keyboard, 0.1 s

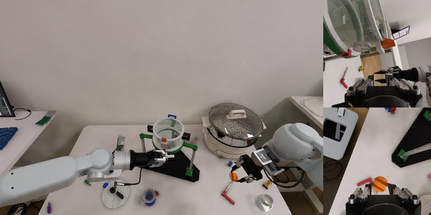R 299 628 297, -22 97 13, -31 -19 93, 37. L 58 541 329, 95 25 18, 28 -94 -18, 25. Camera 833, -1 65 76, 100 1 0

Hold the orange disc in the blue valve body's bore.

R> a13 r7 w3 i1 j1 x37 L> d5 w1 j2 x1
